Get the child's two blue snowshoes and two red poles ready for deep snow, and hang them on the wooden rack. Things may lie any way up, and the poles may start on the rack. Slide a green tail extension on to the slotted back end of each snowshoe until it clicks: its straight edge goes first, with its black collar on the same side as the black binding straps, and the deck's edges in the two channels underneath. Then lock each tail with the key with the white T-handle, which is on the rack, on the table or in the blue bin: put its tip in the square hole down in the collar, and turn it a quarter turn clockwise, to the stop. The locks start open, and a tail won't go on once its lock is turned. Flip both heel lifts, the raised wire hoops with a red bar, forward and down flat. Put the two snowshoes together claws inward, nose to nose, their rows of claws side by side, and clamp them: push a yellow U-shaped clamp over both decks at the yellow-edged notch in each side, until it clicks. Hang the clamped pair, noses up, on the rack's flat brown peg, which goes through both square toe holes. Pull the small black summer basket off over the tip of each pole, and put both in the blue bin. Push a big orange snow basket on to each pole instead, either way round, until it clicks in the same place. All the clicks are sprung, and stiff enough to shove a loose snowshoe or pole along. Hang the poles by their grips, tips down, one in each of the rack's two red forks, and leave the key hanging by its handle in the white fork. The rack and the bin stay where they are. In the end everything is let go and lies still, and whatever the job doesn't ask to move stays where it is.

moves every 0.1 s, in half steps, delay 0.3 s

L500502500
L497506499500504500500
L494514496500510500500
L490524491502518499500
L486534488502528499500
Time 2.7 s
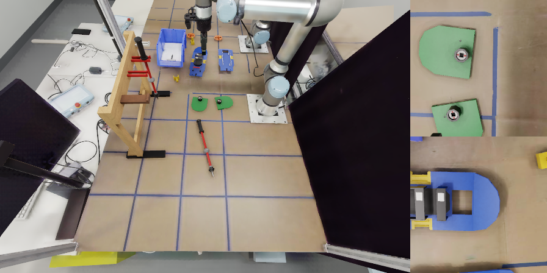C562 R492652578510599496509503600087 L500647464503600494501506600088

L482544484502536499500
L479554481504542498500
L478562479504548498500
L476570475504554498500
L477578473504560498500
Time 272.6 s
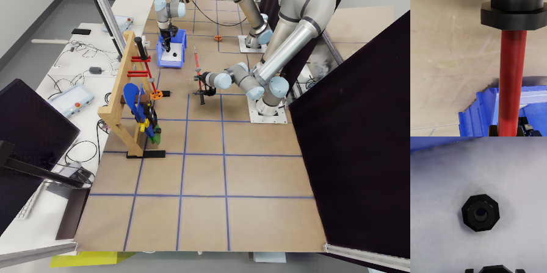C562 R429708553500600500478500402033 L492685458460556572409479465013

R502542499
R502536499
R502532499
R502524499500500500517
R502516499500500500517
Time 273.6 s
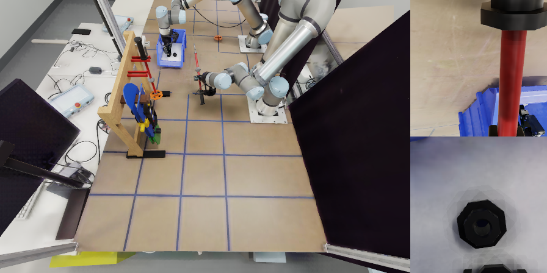C562 R429718553500600500478500402042 L492685458460556572409479465013

R500454500500500500510
R497444499
R497444499
R497442499500500500509
R499442498500500500509
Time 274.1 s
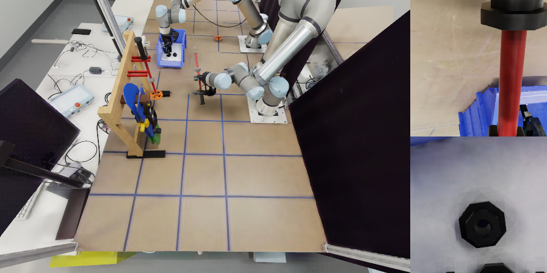C562 R430715553501600500478500402060 L492685458460556572409479465013

R499442498500500500509
R499442498501500502509
R499442498
R499442498
R499442498
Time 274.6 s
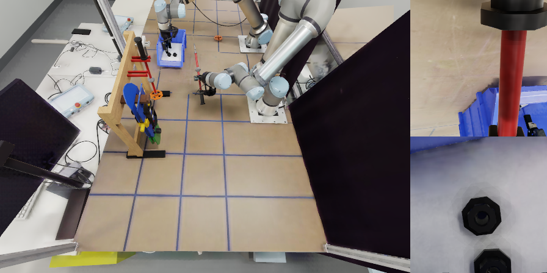C562 R430708553501600500478500402068 L492685458460556572409479465013

R499442498
R499442498
R499442498
R499442498
R501442497
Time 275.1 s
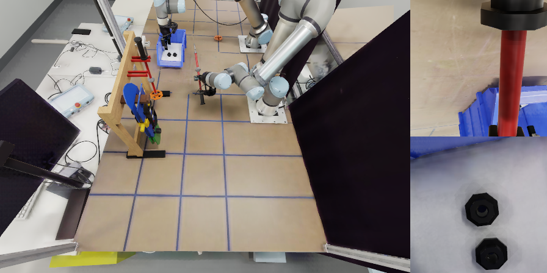C562 R429701553500600500478500402069 L492685458460556572409479465013

R501454497
R501466497
R500476496
R498484496
R498488496
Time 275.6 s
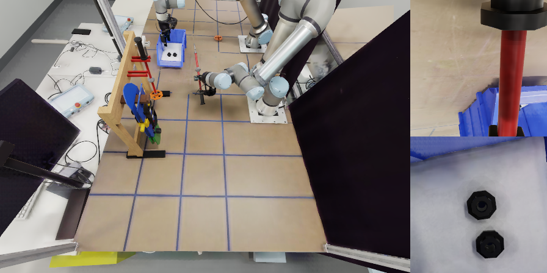C562 R429694553500600500478500402069 L492685458460556572409479465013

R499494498
hold
hold
hold
hold
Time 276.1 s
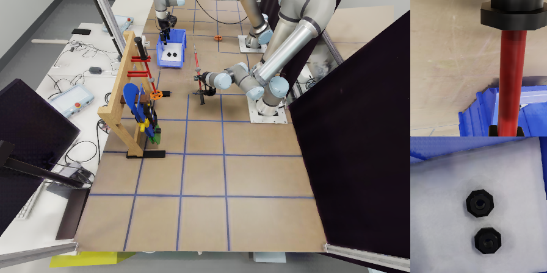C562 R429691553500600500478500402069 L492685458460556572409479465013

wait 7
R501500508
R508496529499502498500
R519492564499506498500
R533484603500512500500
R553480643500516500500
R576478678500520500500
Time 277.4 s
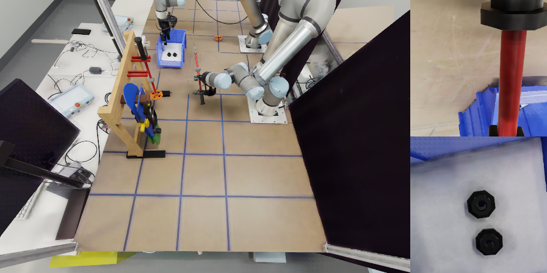C562 R430691554500600500478500402069 L492685458460556572409479465013

R602480707500524500500
R631484725500528500500
R608488676500522500500
R633494678501526502500
R657502679501528502500
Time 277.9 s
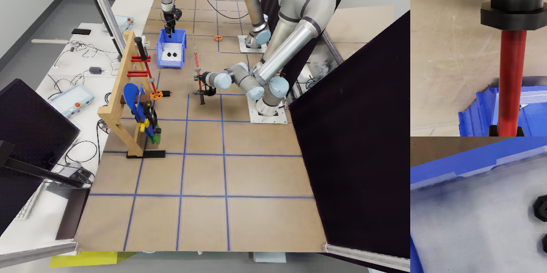C562 R438689576501600500470501405069 L492685458460556572409479465013

R694512689501532502500
R661512646500524500500
R684522641500526500500
R700532627498528501500
R728544620498530501500
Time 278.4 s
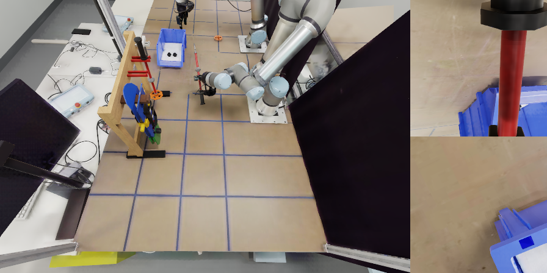C562 R460689605501600500457501410069 L492685458460556572409479465013

R684538589499524503500
R693548574501526502500
R694556556501526502500
R702566544500528500500
R702572531500528500500
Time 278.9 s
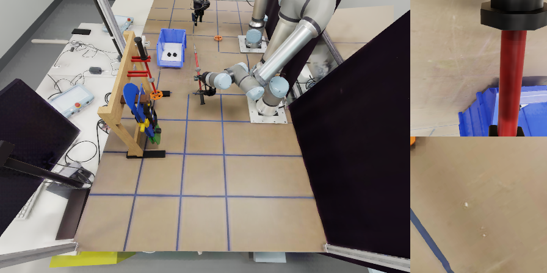C562 R490693624501600500444500417069 L492685458460556572409479465013

R688574517500526500500
R664570506500522500500
R630560499500518500500
R593544495500514500500
R559528496500508500500
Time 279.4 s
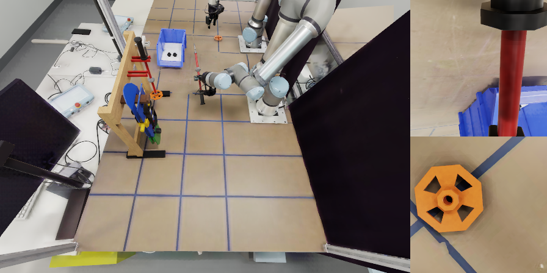C562 R519703631500600500433500425069 L492685458460556572409479465013

R533516497
R517508499
R506504499
hold
hold
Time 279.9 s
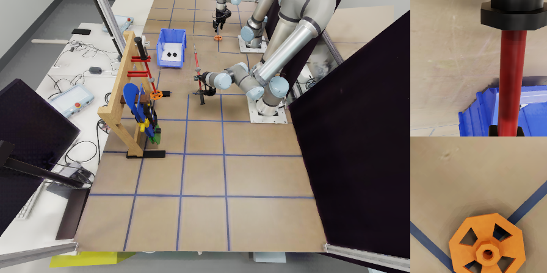C562 R533709630501600500429500430069 L492685458460556572409479465013

hold
hold
R500510500500496500518
R500522500500492500518
R500534500500486500518
R500542500500484500518
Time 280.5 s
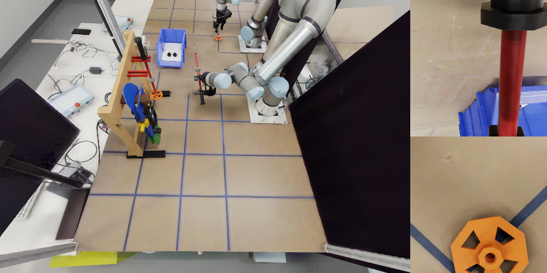C562 R534710630500600500429500430069 L492685458460556572409479465013

R500548500500482500506
R500546500499482498500
R502548499501486497500
R502548499501488497500
R502548499502490499500
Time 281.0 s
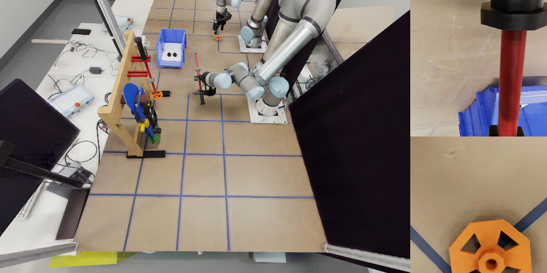C562 R533715630500600500433500425087 L492685458460556572409479465013

R502550499500492500500
R502548499500492500500
R500542500500494500500
R500536500
R500526500
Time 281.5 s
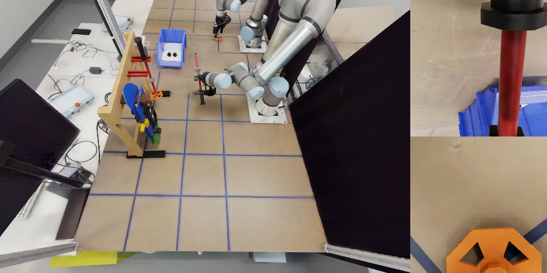C562 R534722630501600501438501422087 L492685458460556572409479465013

R500516500
R500510500499500498460
R500506500499500498460
R502502499499500498460
R500502500
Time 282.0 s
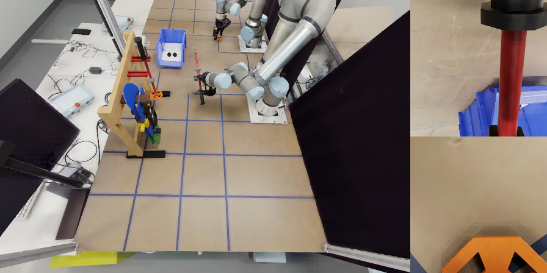C562 R534727630501600501440501420087 L492685458460556572409479465013

R500500500500500500460
R500500500500500500460
R499500498500500500460
hold
hold
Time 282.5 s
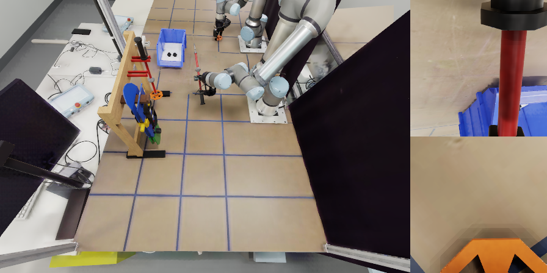C562 R534727630501600501440501420073 L492685458460556572409479465013

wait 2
R500488500
R500476500
R500464500
R498456501
R498452501
R500450500
R500448500
R500454500
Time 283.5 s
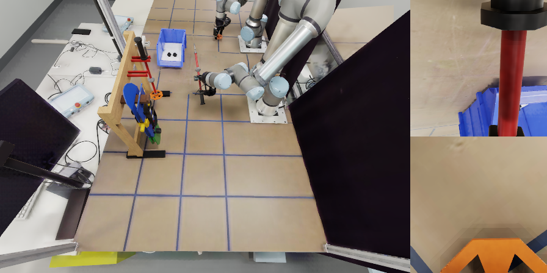C562 R534724630501600500440501420073 L492685458460556572409479465013

R498466501
R498478501
R498488501
R498494501
R500496500
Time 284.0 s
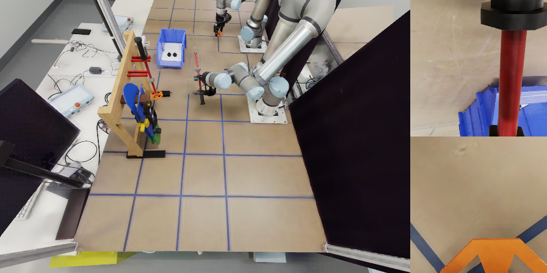C562 R534717630501600500440501420073 L492685458460556572409479465013

hold
hold
hold
hold
R489496494498496501490
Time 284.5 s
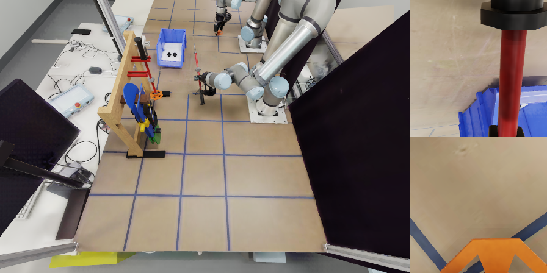C562 R534716630501600501440501420073 L492685458460556572409479465013

R457484475492484506490
R410464443483464512490
R358440398473442518490
R311410344464420527490
R341422363468432522490
R322400313462418527490
R372424353469440520490
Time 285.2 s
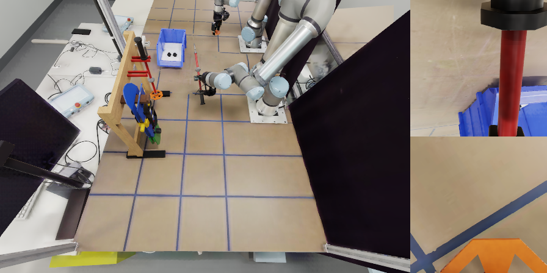C562 R524712625497600494450494413073 L492685458460556572409479465013

R351394294461422525490
R390418336469440520490
R374384267459422526490
R408410315469440520490
R399374245457422527490
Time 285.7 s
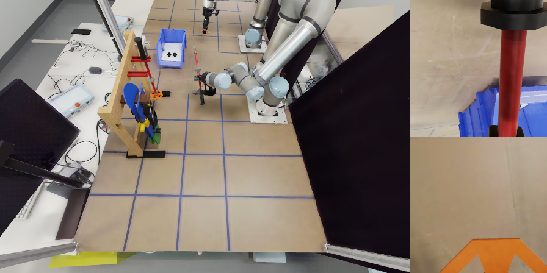C562 R500698600490596474488473405073 L492685458460556572409479465013

R429402298467440520490
R431368232457424527490
R454398291467442520490
R466368232456430525490
R481398293467446519490
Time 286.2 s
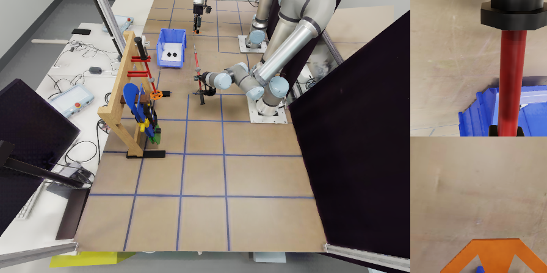C562 R484682568492588453526456414073 L492685458460556572409479465013

R496372247457436523490
R502404308468452516490
R517384275462444518490
R531378267460444519490
R529402314468454516490
